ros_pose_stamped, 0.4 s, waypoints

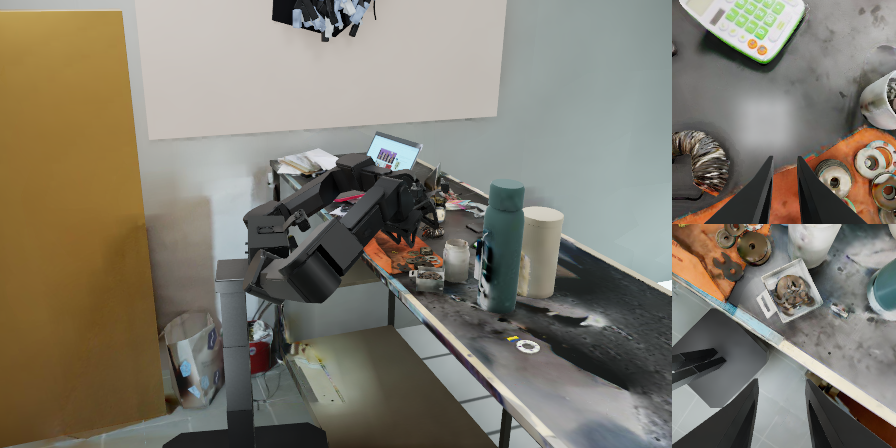R 451 -277 164, 30 30 -90, 70 -71 0, 36. L 632 62 78, 54 -18 -82, -30 -95 1, 18. Base. Camera 80 -1732 756, 12 93 -34, 99 -13 0
right_pose: {position: {x: 0.4510, y: -0.2773, z: 0.1643}, orientation: {x: -0.903, y: -0.370, z: -0.203, w: 0.085}}
right_gripper: {position: 0.0363}
left_pose: {position: {x: 0.6319, y: 0.0619, z: 0.0784}, orientation: {x: 0.944, y: -0.141, z: 0.294, w: 0.052}}
left_gripper: {position: 0.0182}
base: {forward: 0.0000, left: 0.0000, turn_left: 0.000}

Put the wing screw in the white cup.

right_pose: {position: {x: 0.4511, y: -0.2775, z: 0.1645}, orientation: {x: -0.903, y: -0.370, z: -0.204, w: 0.085}}
right_gripper: {position: 0.0361}
left_pose: {position: {x: 0.6210, y: 0.2206, z: 0.0633}, orientation: {x: 0.955, y: -0.016, z: 0.296, w: 0.008}}
left_gripper: {position: 0.0176}
